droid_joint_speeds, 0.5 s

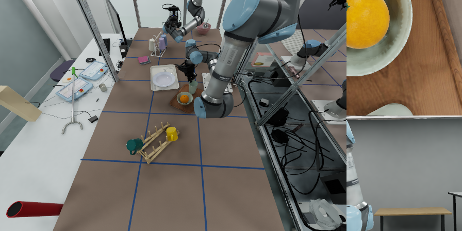R joints 47 -65 89 33 119 37, 424 -142 432, 1 100 5, 100 -1 0, 33. L joints -19 -123 -114 -72 -106 -120, 268 118 122, -8 7 -99, 69 -72 -11, 25. Camera 377 1048 914, 2 -57 -82, -100 -3 -1

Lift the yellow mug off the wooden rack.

[0.00, 0.00, 0.00, 0.00, 0.00, 0.00, 0.63, -0.01, -0.02, -0.01, 0.04, -0.01, 0.01, 0.13]
